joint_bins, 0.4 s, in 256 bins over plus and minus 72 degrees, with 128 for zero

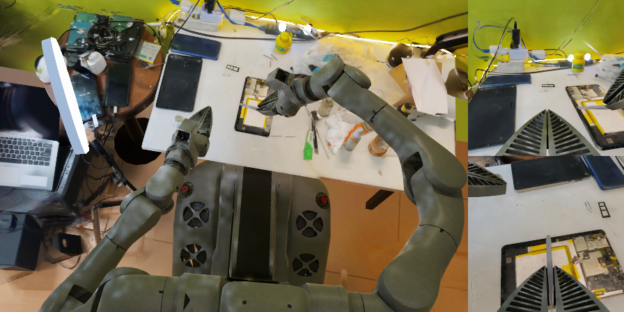R joints -18 -36 -75 -84 35 -47 44, 599 3 33, 15 51 -85, 96 -28 0, 8. L joints 106 41 9 -132 -40 29 19, 557 161 68, 90 -24 -37, -26 -97 0, 0. Camera -24 49 1215, 36 2 -93, 8 -100 1

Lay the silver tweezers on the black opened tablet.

128 129 128 129 128 128 128 47 128 128 128 128 128 128 128 0
